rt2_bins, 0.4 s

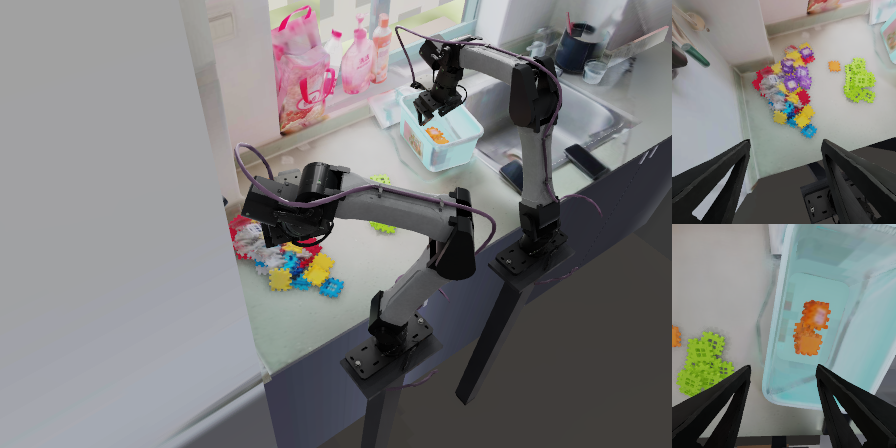R 434 -262 157, 21 -2 -98, -3 -100 1, 67. L 219 328 297, 58 -18 -79, -30 -95 0, 72. Camera -376 655 1093, 52 -38 -76, -58 -81 1

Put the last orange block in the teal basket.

0 131 161 128 126 131 165 63 128 128 128 128 128 128 51
